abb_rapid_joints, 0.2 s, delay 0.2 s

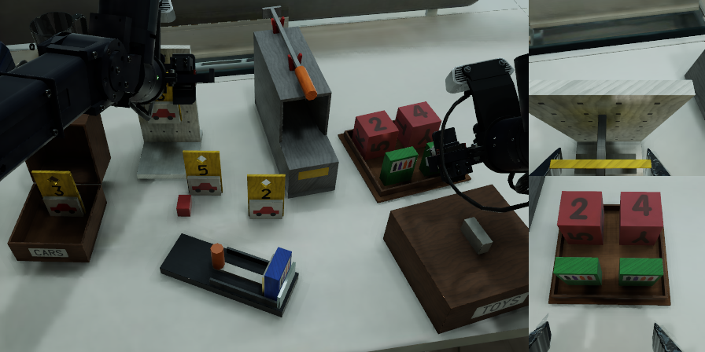R joints 3 85 58 -16 -5 -4, 417 -261 121, 69 12 -71, 17 -99 -1, 59. L joints -22 122 108 -25 -10 -7, 566 114 153, 75 -13 -64, -16 -99 1, 50. Camera -37 54 602, 67 -10 -73, -14 -99 0
T_ROB_R: MoveAbsJ [2.7,85.2,57.8,-15.5,-4.5,-3.9], vmax, fine, tool0;
T_ROB_R: g_MoveTo 59.1;
T_ROB_L: MoveAbsJ [-22.2,122.4,108.2,-24.6,-9.6,-7.0], vmax, fine, tool0;
T_ROB_L: g_MoveTo 49.8;

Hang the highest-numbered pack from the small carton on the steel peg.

T_ROB_R: g_MoveTo 59.7;
T_ROB_L: MoveAbsJ [-21.8,125.3,112.4,-26.3,-9.3,-6.6], vmax, fine, tool0;
T_ROB_L: g_MoveTo 6.5;
